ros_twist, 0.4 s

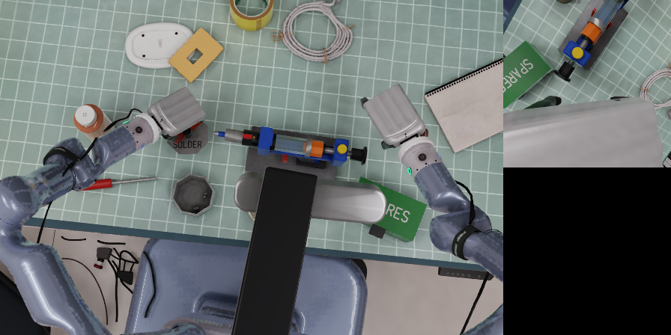R 473 -194 201, 3 20 -98, 82 55 14, 70, tips -14 49 150, -28 132 147, -27 76 81, -46 82 80, -64 89 75. L 438 185 77, -23 -19 -95, 74 -67 -5, 17, tips 12 76 140, 28 110 138, 26 80 79, 43 82 74, 61 89 69. Camera 141 7 1386, 18 2 -98, 13 -99 0

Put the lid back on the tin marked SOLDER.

right_twist: {linear: {x: 0.000, y: 0.000, z: 0.000}, angular: {x: 0.00, y: 0.00, z: 0.00}}
right_gripper: {position: 0.067}
right_thumb: {thumb_x: 0.000, thumb_y: 0.000, thumb_z: 0.000}
right_index: {index_x: 0.000, index_y: 0.000, index_z: 0.000}
right_middle: {middle_x: 0.000, middle_y: 0.000, middle_z: 0.000}
right_ring: {ring_x: 0.000, ring_y: 0.000, ring_z: 0.000}
right_little: {little_x: 0.000, little_y: 0.000, little_z: 0.000}
left_twist: {linear: {x: -0.183, y: -0.031, z: 0.034}, angular: {x: -0.14, y: -0.04, z: -0.30}}
left_gripper: {position: 0.000}
left_thumb: {thumb_x: 0.000, thumb_y: 0.000, thumb_z: 0.000}
left_index: {index_x: 0.000, index_y: 0.000, index_z: 0.000}
left_middle: {middle_x: 0.000, middle_y: 0.000, middle_z: 0.000}
left_ring: {ring_x: 0.000, ring_y: 0.000, ring_z: 0.000}
left_little: {little_x: 0.000, little_y: 0.000, little_z: 0.000}
